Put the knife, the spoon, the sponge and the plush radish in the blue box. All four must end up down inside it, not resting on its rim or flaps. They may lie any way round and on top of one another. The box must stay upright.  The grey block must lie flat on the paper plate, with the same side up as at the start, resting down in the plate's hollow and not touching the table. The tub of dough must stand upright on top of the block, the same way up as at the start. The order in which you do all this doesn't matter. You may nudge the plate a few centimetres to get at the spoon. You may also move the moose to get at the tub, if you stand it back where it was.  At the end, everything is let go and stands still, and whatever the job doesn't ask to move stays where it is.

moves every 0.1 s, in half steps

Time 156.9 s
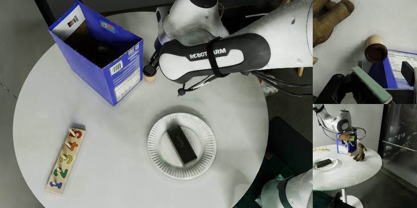C563 R499676376471594517450500413067e589561290

R503498502
R503496499
R502496497
R503498495
R503498495
R504498498
R504498498
R504498498
R504498498
R505498496
R503498495
R503498495
R503498495
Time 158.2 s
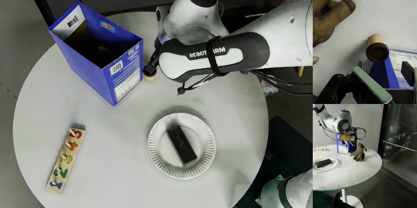C563 R499676377470594517450500413067e589561290

R503500495
R503500495
R502500497
R502500497
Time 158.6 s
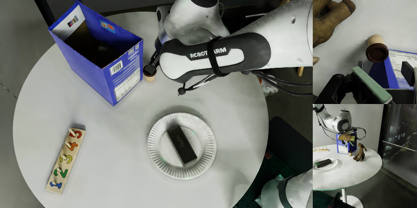C563 R499675376470594517450500413067e589561290

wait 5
R492520505
R487538508
R480560513
R471576519
